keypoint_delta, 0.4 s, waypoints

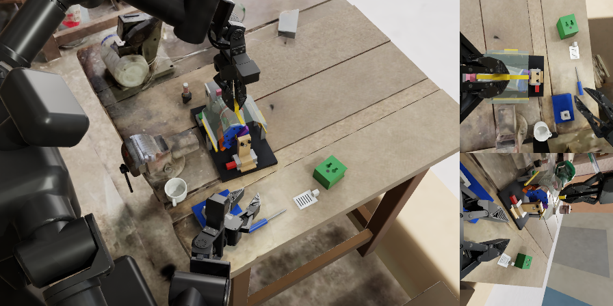R 54 1113 591, 46 36 81, 89 -12 -45, 36. L 18 1030 831, 6 99 -16, -93 0 -37, 12. Camera 1211, 0 84 55, 100 0 0

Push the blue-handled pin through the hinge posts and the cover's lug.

R483481493519562456506579422 L500500500511500504489500495
